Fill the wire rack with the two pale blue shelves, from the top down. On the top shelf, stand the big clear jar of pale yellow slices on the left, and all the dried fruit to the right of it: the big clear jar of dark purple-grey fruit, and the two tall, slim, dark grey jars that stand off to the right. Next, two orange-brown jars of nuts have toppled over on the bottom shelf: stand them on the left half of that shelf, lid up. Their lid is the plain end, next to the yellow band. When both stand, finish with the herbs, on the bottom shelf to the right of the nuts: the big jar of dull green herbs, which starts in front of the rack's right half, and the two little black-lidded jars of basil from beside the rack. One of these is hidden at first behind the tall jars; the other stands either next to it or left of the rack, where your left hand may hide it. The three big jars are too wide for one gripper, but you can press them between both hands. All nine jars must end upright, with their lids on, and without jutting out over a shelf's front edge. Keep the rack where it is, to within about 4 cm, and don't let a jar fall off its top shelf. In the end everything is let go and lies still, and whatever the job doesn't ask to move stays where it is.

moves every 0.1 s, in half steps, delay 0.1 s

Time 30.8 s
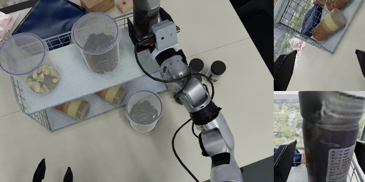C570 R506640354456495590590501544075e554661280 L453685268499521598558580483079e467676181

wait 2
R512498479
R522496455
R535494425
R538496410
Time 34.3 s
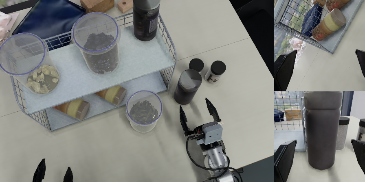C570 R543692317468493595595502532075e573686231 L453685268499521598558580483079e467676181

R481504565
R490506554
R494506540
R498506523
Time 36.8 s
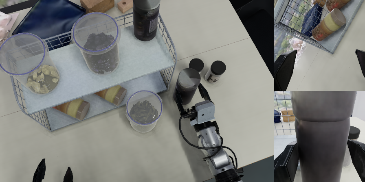C570 R540686327468497595595501532062e573686241 L453685268499521598558580483079e467676181

R468380470503488503490
R465382466503488503490
R461380465501488503490
R458378464501488503490
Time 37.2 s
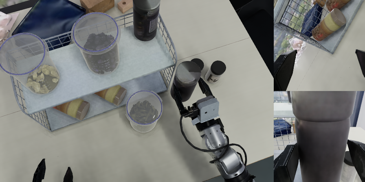C570 R534665322461496592592502539062e577682246 L453685268499521598558580483079e467676181

R456380468500490500490
R459386473500492500490
R460406488498494499490
R463428502
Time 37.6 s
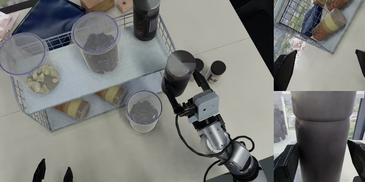C570 R525642317455492589589501545062e575675260 L453685268499521598558580483079e467676181

R473458516492502497490
R480482521492502497490
R491500518494502500490
R500502513
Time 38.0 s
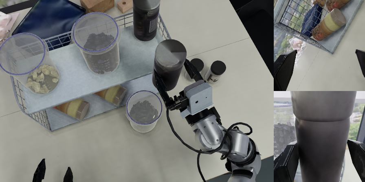C570 R520636318454495589589500546062e571669270 L453685268499521598558580483079e467676181

R504498508
R506494506
R506494506
R504494506
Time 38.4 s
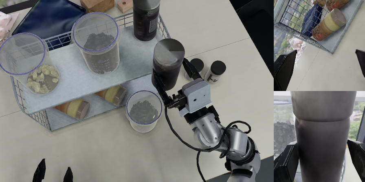C570 R520637319454496589589501546062e571669270 L453685268499521598558580483079e467676181

R503494503
R503496503
R502498501
hold
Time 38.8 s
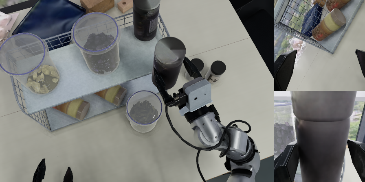C570 R520636320455495589589501545062e570669270 L453685268499521598558580483079e467676181

hold
hold
R479492516
R460486535
R438492561
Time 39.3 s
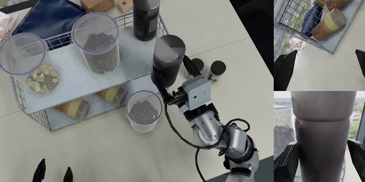C570 R519634321455494589589502545062e568668272 L453685268499521598558580483079e467676181

R428506578
R433522574498504495490
R446530564499504496490
R468536537
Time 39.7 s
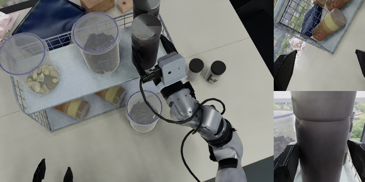C570 R506637334456496590590502544062e559666277 L453685268499521598558580483079e467676181

R483528517
R495510502
R496500499
R497498497
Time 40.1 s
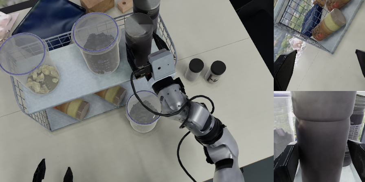C570 R504641337457496590590502544062e557667277 L453685268499521598558580483079e467676181

R497496497
R497496497
R497496497
R497496497
R497498497
R496498499
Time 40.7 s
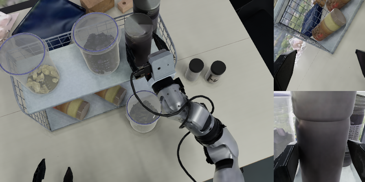C570 R504641337456496590590502544062e557667277 L453685268499521598558580483079e467676181

R498498499
hold
hold
R500498500500500500515 L500504513492500510500
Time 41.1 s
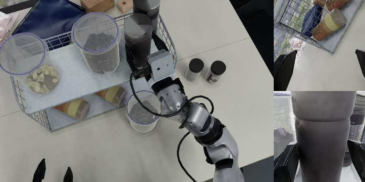C570 R504641337456496590590501544062e557667277 L453685268499521598558580483079e466676181

R500498500500500500515 L498506523487500519500
R512496477500500500511 L498514542478504532500
R525500454 L497520552471506541500
R541504425498498493500 L496526558466506547500
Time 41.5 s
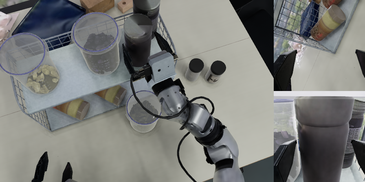C570 R505639333456494590590501544075e560668275 L453686275497531595543586473079e461677188

R552508412500496487500 L494530559464506547500
R562536422507488462500 L491534562462506548500
R566562440514482441500 L486540563460506547500
R568588456518478426500 L484540564460506547500
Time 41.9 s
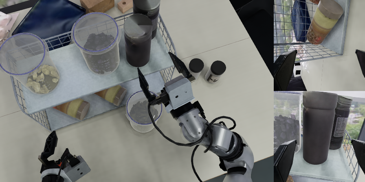C570 R517645320451501587586482549075e572669267 L453689287492548587515587454079e453677203

R566592462522476427500 L483540566460508547500
R563592461523478434500 L480534567458510547500
R558590457527478442500 L480530569459512545500
R550586454527478448500 L481522565461512539500
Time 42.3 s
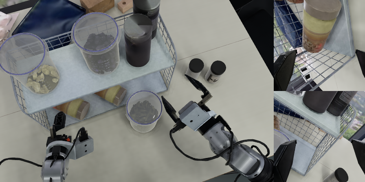C570 R529666312442516580563447557075e590664248 L451694300483563576488575435079e450673221

R548586453526480452500 L481518561463512533500
R541580457523482459500 L482512551469510527500
R537580460516484466500 L482508545475510523500
R528566470509490474500 L484502533481508517500
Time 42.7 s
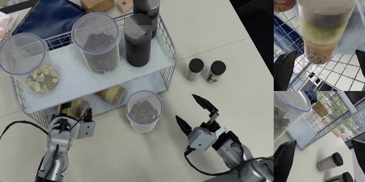C570 R536678305438520576543428554075e594662236 L450697309478573565472559424079e451668234

R523552476505494480500 L485498524487504512500
R516532484501498490500 L488494515494502506500
R513522492 L494488511
R510516495494502498500 L494484511
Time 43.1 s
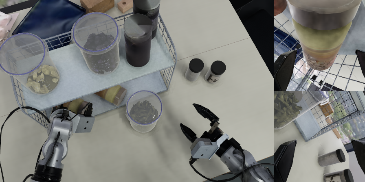C570 R539684302436521574533421551075e594661233 L448699311476577559466550420079e452665240

R510514495494504498500 L496480511506498502500
R510514497494504498500 L496480511506498502500
R510514497494504498500 L498478512506500500500
R507510498 L499484510
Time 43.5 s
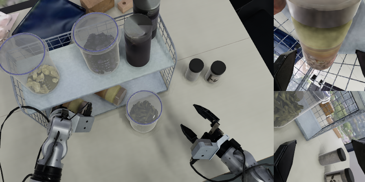C570 R539685302437522574533421552075e595661232 L448698312475577559466551421079e452665240

R505506498 L498490506
R504504499 L497494503
L499496502
hold
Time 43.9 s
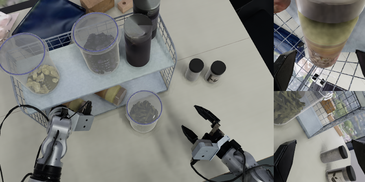C570 R540686301438524574533421552075e595661232 L448697313475576560466551421079e452665240

hold
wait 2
L495516513
L492534529
L490538528
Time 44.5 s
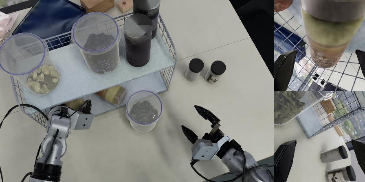C570 R540686301438524574533421552075e595661232 L447698316476575562467553422079e454664242

L487536519
L491522507
L497514501
L501506498
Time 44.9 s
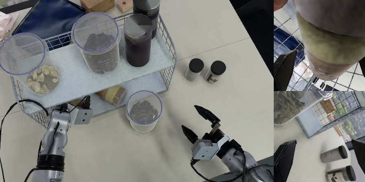C570 R540686301438524575533421552075e595661232 L446702318475576561468553421079e456663245

L503504499
L504504499
L504504499
L503504499
hold
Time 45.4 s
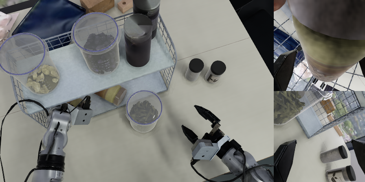C570 R540686301438524575533421552075e595661232 L446703318475576561467552421079e456664245

hold
hold
L500500500500502500469
L500500500500502500469
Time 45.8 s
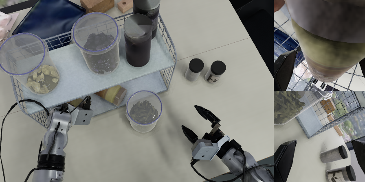C570 R540686301438524575533421552075e595661232 L446703318475576560466552421073e457664245

L500500500500500500482
L498500499500500500487
L498500499500500500487
L498500499500500500487
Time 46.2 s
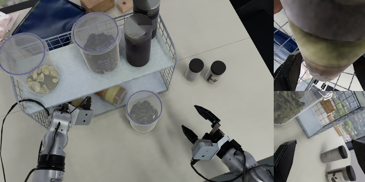C570 R540686301438524575533421552075e595661232 L446703318476576561466552422061e456664244

L500490494509492493490
L502480488517484483490
L506476489520482479490
L508472496520484479490
L505474504515490486490
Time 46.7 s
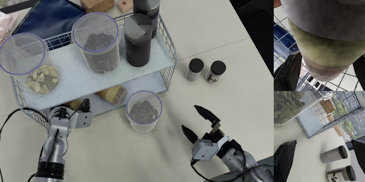C570 R540686301438524575533421552075e595661232 L447702315477573564477560423061e455667241

L501480504509496493490
L499486504
L499490504
L501490504
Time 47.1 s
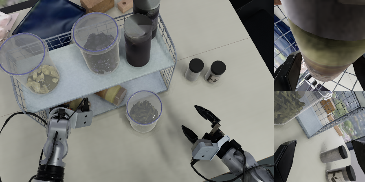C570 R540686301438524575533421552075e595661232 L447701315477572565479562424061e454668240

L501492504
L501492504
L501494504
L501494503
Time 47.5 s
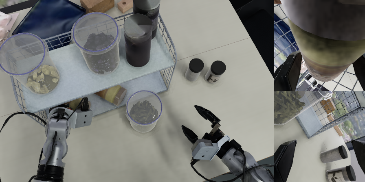C570 R540686301438524575533421552075e595661232 L447700315478572566480563425061e454668240

L501496503
hold
hold
hold
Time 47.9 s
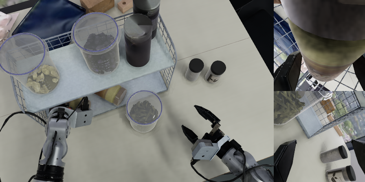C570 R540686301438524575533421552075e595661232 L447699316478571566480563425061e454668239

hold
L502492494510490489490
L504482489521482478490
L507478487530472468490
L503474491537468467490
L502476494542464464490
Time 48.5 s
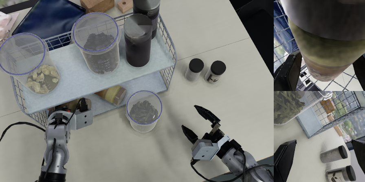C570 R540686301438524575533421552075e595661232 L448697314479565573501575434061e455673235

L500478494544464465490
L498482493544464465490
L496484494544466467490
L498488495544468467490
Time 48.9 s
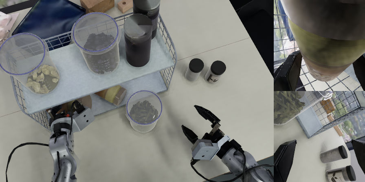C570 R540686301438524575533421552075e595661232 L448695313474549583532585459061e461680231

L500490494546470467490
L502492494546472467490
L502492494547474468490
L502492494549478469490
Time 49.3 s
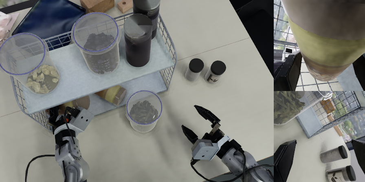C570 R540686301438524575533421552075e595661232 L448694312466532588555583491061e469686228

L506494496549482469490
L510498497549484469490
L513498498552486467490
L515498499554488466490
